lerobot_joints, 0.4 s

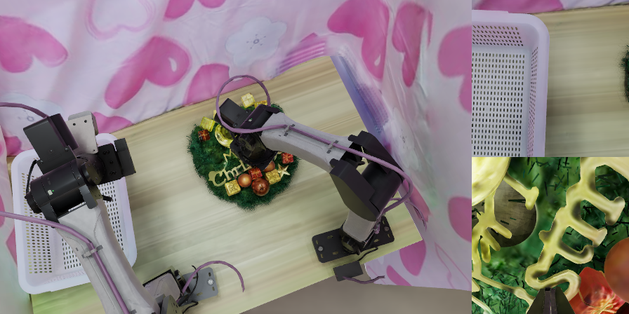R joints 35 103 69 -54 -1 89, 266 -41 77, 2 3 -100, -81 -59 -4, 0. L joints 13 76 92 -79 6 11, 279 274 313, 45 -1 -89, 0 -100 1, 90. Camera -6 73 1054, 28 -7 -96, -28 -96 -1
{"right_j1.pos": 35.1, "right_j2.pos": 103.1, "right_j3.pos": 69.3, "right_j4.pos": -54.0, "right_j5.pos": -0.6, "right_j6.pos": 88.9, "right_grip.pos": 0, "left_j1.pos": 12.6, "left_j2.pos": 76.0, "left_j3.pos": 91.6, "left_j4.pos": -79.5, "left_j5.pos": 5.9, "left_j6.pos": 10.8, "left_grip.pos": 100}

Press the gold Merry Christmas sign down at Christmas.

{"right_j1.pos": 35.6, "right_j2.pos": 102.9, "right_j3.pos": 68.6, "right_j4.pos": -53.3, "right_j5.pos": -0.7, "right_j6.pos": 88.9, "right_grip.pos": 0, "left_j1.pos": 12.6, "left_j2.pos": 76.0, "left_j3.pos": 91.6, "left_j4.pos": -79.5, "left_j5.pos": 5.9, "left_j6.pos": 10.8, "left_grip.pos": 100}
